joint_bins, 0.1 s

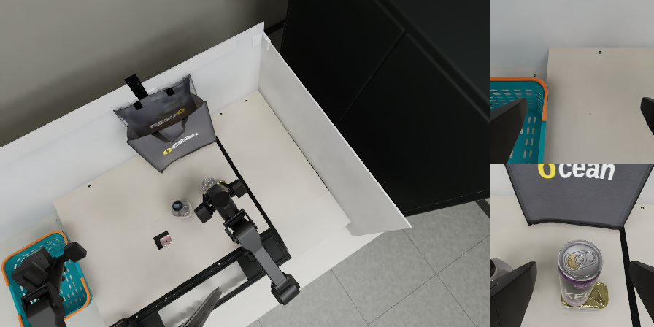R joints 6 49 63 -51 1 0, 259 -260 262, 80 6 -60, 8 -100 1, 70. L joints 1 72 80 -50 0 0, 350 290 274, 75 1 -66, 1 -100 0, 86. Camera 14 -247 1298, 25 -15 -96, -52 -86 0

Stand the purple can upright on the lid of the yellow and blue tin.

127 128 126 131 127 127 210 128 128 128 128 128 128 255
